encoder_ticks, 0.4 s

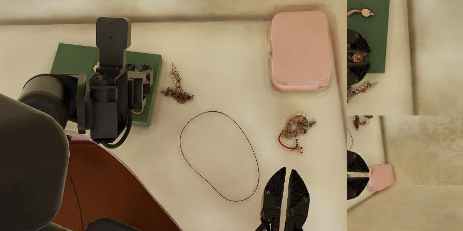R joints 73 -9 -6 -147 -9 -5 5, 257 -220 200, 95 16 -28, 16 -99 -2, 8. L joints 5 7 -23 -123 53 51 73, 400 106 62, 62 17 -77, 27 -96 0, 16. Camera 68 -185 870, 31 22 -93, 38 -92 -9
2883,1949,1981,370,1950,1992,2105,8,2109,2122,1786,645,2653,2632,2882,16

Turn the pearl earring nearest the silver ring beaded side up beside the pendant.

2883,1949,1981,370,1950,1992,2105,7,2081,2114,1731,707,2656,2528,2941,1
